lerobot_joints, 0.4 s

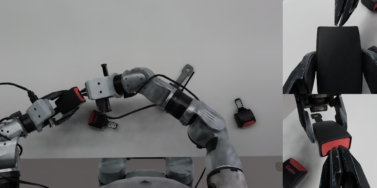R joints -58 -7 55 29 23 2 45, 250 163 108, -14 91 -38, 97 21 16, 0. L joints 14 55 13 -2 -29 -5 -62, 231 205 89, 51 -74 -43, -84 -53 -9, 50. Camera 167 1 721, 13 1 -99, -1 -100 -1
{"right_j1.pos": -58.3, "right_j2.pos": -7.3, "right_j3.pos": 54.9, "right_j4.pos": 28.9, "right_j5.pos": 23.2, "right_j6.pos": 2.5, "right_j7.pos": 45.4, "right_grip.pos": 0, "left_j1.pos": 14.5, "left_j2.pos": 54.7, "left_j3.pos": 12.6, "left_j4.pos": -2.0, "left_j5.pos": -29.3, "left_j6.pos": -4.9, "left_j7.pos": -62.5, "left_grip.pos": 61}

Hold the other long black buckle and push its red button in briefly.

{"right_j1.pos": -58.7, "right_j2.pos": -5.2, "right_j3.pos": 55.6, "right_j4.pos": 30.1, "right_j5.pos": 22.5, "right_j6.pos": 2.9, "right_j7.pos": 44.1, "right_grip.pos": 0, "left_j1.pos": 14.5, "left_j2.pos": 54.7, "left_j3.pos": 12.6, "left_j4.pos": -2.0, "left_j5.pos": -29.3, "left_j6.pos": -4.9, "left_j7.pos": -62.4, "left_grip.pos": 10}
